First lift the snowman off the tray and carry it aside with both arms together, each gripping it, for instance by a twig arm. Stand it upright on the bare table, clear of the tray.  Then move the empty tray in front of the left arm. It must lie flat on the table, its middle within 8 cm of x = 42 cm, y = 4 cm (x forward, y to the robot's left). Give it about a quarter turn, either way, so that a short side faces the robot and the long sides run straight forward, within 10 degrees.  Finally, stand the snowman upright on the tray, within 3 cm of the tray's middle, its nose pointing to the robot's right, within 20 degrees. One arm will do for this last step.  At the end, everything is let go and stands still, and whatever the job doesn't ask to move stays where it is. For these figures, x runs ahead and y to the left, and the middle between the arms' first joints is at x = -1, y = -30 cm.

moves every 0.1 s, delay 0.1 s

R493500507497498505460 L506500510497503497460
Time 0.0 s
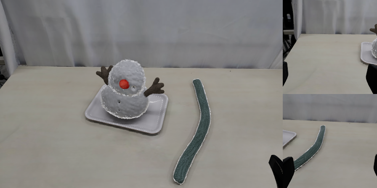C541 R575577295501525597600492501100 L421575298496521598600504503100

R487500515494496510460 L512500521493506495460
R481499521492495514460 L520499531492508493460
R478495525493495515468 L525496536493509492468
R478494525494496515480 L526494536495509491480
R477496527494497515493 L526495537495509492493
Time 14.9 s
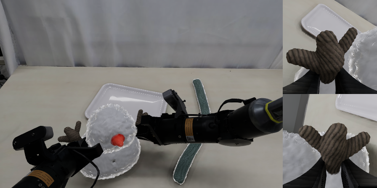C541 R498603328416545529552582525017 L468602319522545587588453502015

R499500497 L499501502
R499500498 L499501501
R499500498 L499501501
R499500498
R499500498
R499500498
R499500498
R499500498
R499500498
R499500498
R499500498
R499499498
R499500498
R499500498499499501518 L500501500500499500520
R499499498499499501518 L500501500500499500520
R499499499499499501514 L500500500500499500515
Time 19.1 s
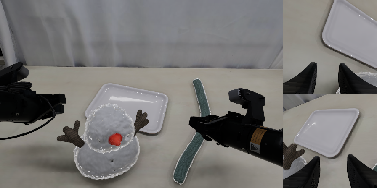C541 R540590328453548574586544526033 L448594340533574558592461498027

R534497506503512493500 L504505528493505494500
R536495506503513492500 L502508531492505493500
R541493507504515491500 L501511537491506492500
R533496506502512494500 L501505527493504493500
R534496505502512494500 L502506527493505493500
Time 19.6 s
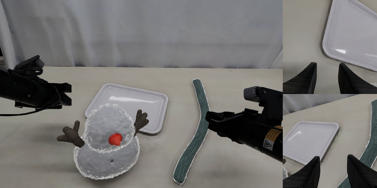C541 R550587330467546583593533519033 L448601353541579546590457493027

R537495504503513493500 L502508531493506493500
R541493504504514491500 L501511537492508492500
R533496503502512494500 L501506526494505493500
R528498501500510495500 L505502525494505494500
R524499500499509497500 L508499525495506494500
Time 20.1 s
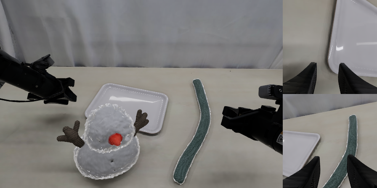C541 R560585332480542588597522511033 L448609364549580533587452487027

R523499499499508497500 L508498527496506494500
R521499499499508498500 L508498523496506495500
R518500499499507499500 L506497519497504495500
R515502499498506500500 L505494512497502496500
R512502499498505501500 L505491510498501496500
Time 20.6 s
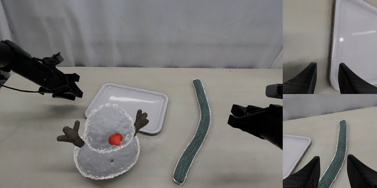C541 R564584332486541590598517507033 L450613373555580524584449481027

R510502499498505501500 L506490509498501496500
R509502499498504501500 L507489510499501496500
R508502499498504501500 L507489509499501497500
R507501499498504502500 L507490509499501497500
R507501499497504502500 L507489509499501497500
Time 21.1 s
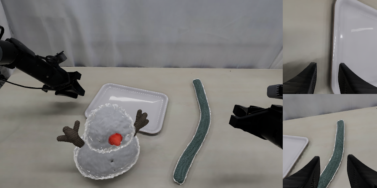C541 R565584332487542590598516507033 L451613376556580521582448477027

R507502499497504502500 L507489507499501497500
R507502499497504502500 L507489504499500497500
R507501500498504502500 L507488502499499497500
R507501500498504502500 L507488501499498497500
R507501500498504502500 L506488501499498497500
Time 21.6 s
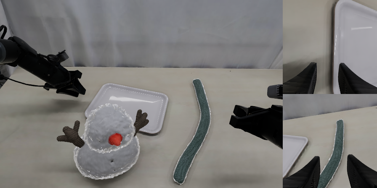C541 R565584331488542590598516506033 L451614378557580520582448476027

R506501499498503502500 L506488501499498497500
R506501499498503502500 L506488501499498497500
R506501500498503502500 L506488501499499497500
R506501500498504502500 L506488501499499497500
R507501500498504502500 L506488501499499497500
